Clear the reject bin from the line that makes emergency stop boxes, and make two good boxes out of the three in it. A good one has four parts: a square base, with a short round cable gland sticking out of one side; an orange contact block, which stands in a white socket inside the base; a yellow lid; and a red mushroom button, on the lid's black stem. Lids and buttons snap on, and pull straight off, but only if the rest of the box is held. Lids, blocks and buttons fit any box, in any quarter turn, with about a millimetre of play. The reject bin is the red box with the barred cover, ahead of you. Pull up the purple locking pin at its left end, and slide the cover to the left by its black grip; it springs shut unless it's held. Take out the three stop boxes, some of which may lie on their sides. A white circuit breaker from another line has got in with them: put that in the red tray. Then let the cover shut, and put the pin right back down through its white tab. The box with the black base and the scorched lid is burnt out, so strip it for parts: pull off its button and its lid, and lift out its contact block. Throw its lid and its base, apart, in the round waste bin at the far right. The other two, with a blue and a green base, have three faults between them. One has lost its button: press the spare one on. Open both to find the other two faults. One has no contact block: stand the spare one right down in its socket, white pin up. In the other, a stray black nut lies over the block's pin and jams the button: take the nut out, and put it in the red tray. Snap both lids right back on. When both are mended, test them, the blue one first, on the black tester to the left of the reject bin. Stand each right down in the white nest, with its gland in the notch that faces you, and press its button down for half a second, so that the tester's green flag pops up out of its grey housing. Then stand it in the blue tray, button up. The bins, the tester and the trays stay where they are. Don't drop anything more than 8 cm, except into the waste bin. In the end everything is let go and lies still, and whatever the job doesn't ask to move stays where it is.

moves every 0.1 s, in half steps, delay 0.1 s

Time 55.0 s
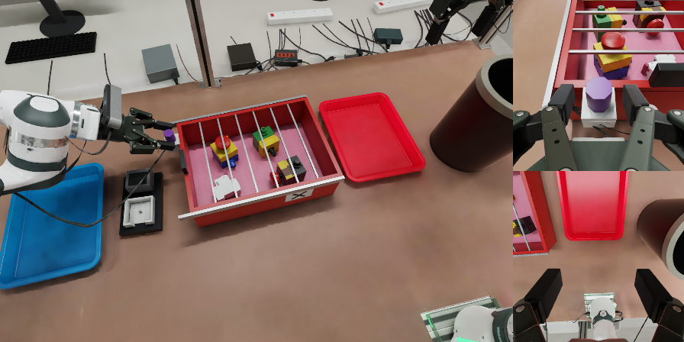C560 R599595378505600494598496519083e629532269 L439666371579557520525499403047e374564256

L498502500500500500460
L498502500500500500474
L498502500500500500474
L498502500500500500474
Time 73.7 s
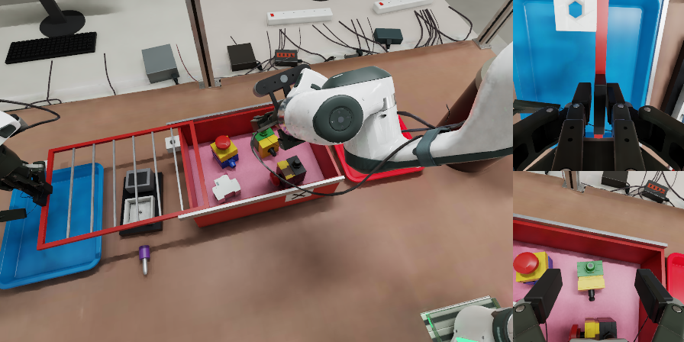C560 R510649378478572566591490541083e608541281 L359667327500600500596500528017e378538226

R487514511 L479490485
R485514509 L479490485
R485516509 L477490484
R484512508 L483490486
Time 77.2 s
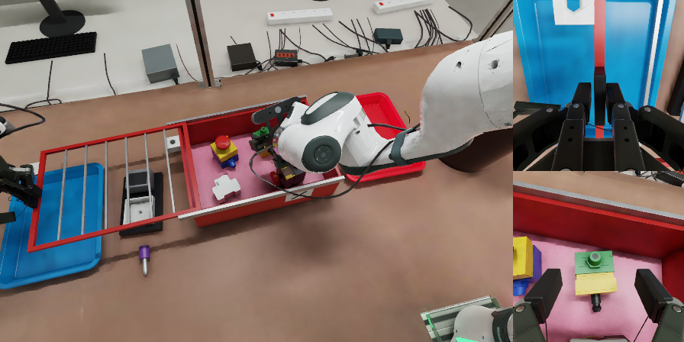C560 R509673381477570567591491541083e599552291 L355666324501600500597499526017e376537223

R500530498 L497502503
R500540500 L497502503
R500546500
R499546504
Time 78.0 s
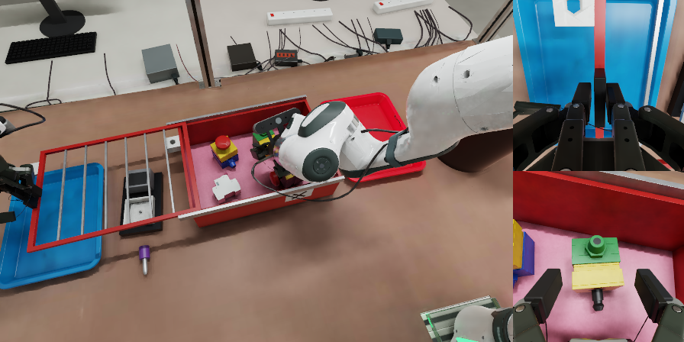C560 R509683380476570567590491542083e596557294 L355666325501600500597499526017e376537224

R497528505
R499524506
R498520508
R498520508
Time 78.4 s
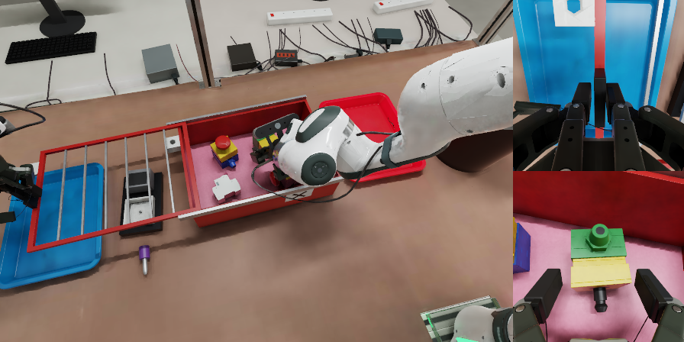C560 R509687380476571566590492542083e595559296 L355666325501600500597499526017e376537224

R501518506
R501520506
R501520506
R501518506
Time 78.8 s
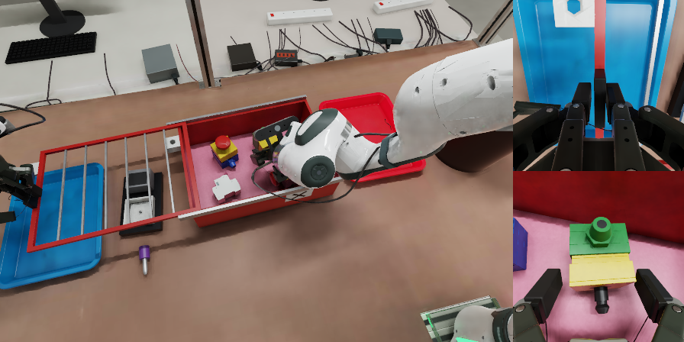C560 R509690380476571566590492542083e594561297 L355666325501600500597499526017e376537224

R501512506
R501506506
R500502508
R501500506
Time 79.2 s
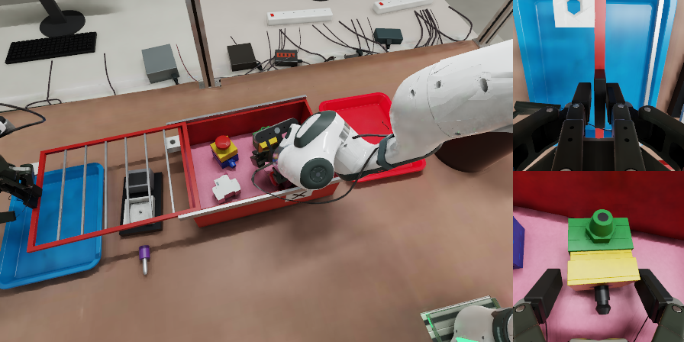C560 R509692380476571566590492542083e594562298 L355666325501600500597499526017e376537224

R499500504
hold
hold
hold
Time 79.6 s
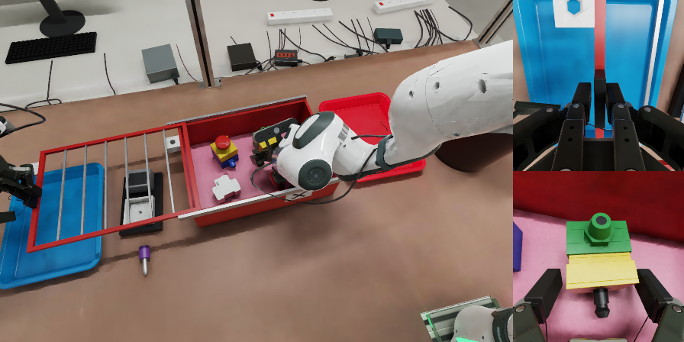C560 R509692381477570567591491541083e593562298 L355666325501600500597499526017e376537224

hold
hold
hold
R500500500500500500460
R500500500500500500460
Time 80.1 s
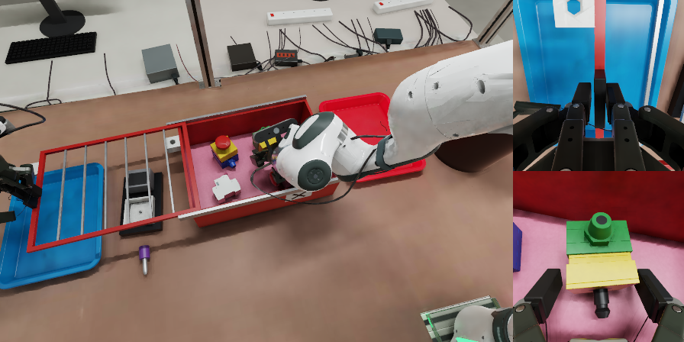C560 R509692381477570568591491541082e593562298 L355666325501600500597499526017e376537224

R500500500500500500460
R500500500500500500460
R500500498500500500460
R500500498500500500460
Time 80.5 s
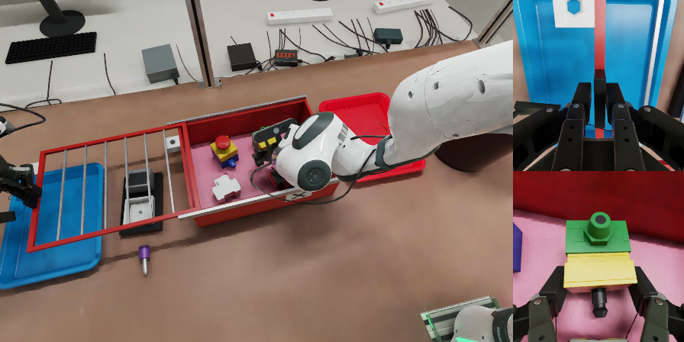C560 R509692381477570568591491541066e593562298 L355666325501600500597499526017e376537224

R500502498
R500502498
R502502499
R502502499
R502480499
R502460499498498500490
R499434494493486496490
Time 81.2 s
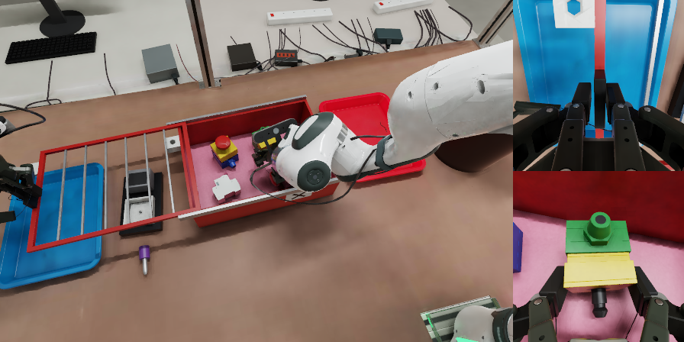C560 R508692381477570568591491541066e593562298 L355666325501600500597499526017e376537224

R499410489488472491490
R497390487482462487490
R501384488481458485490
R507404487486468490490
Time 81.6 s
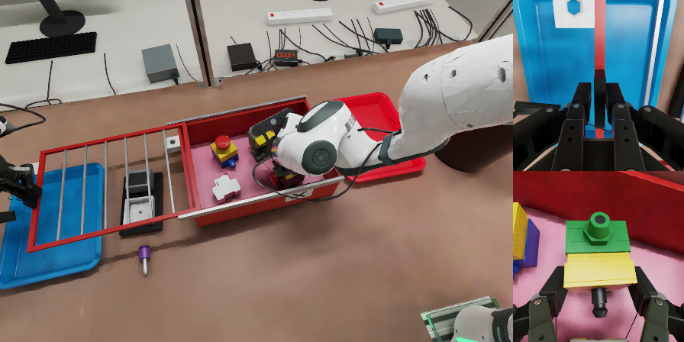C560 R506685380472575559584490553066e597560298 L355666325501600500597499526017e376537224

R510416476488468491490
R512436470490474491490
R508434467488472491490
R509438471489476493490
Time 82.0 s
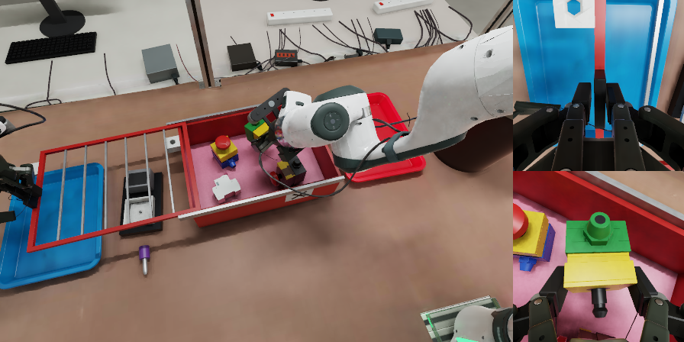C560 R505676379468581550575489566066e603555298 L355666325501600500597499526017e376537224

R506424468488468489490
R507412465487462485490
R503402453486456480490
R499394444487452478490
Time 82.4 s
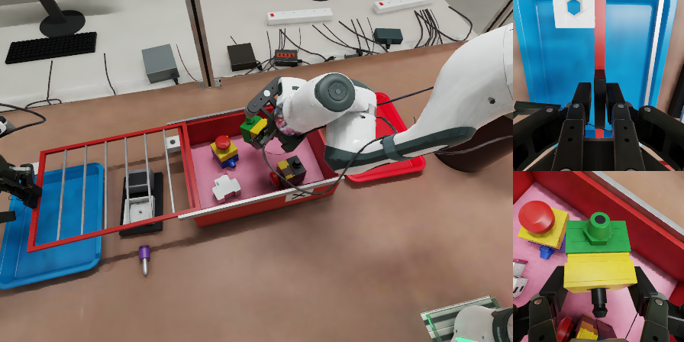C560 R502669376465586538562492578066e610553299 L355666325501600500597499526017e376537224

R493398435489450477490
R488404431489450477490
R476410428492450475490
R469414426492452475490
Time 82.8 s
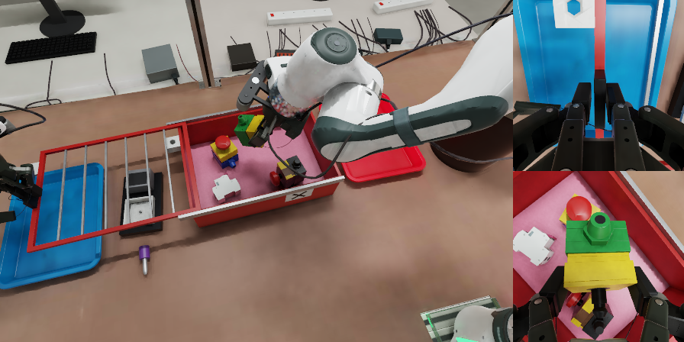C560 R500656367468592523540491591066e617550298 L355666325501600500597499526017e376537224

R463424425493454478490
R459430422493454480490
R464446438494464484490
R459454434494462484490
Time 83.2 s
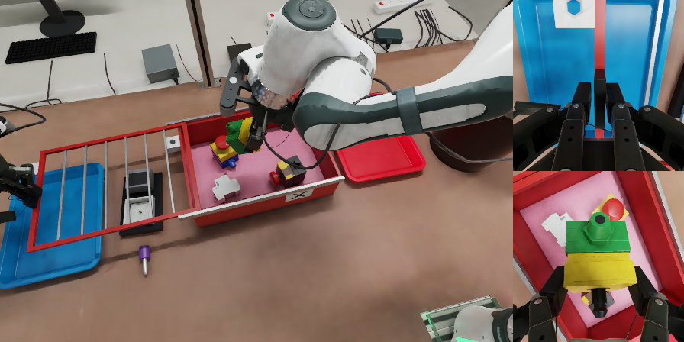C560 R496646356477596514517490598066e616549296 L355666325501600500597499526017e376537224

R454460427494460482490
R456468436493466486490
R448470427493462486490
R444472425494458484490
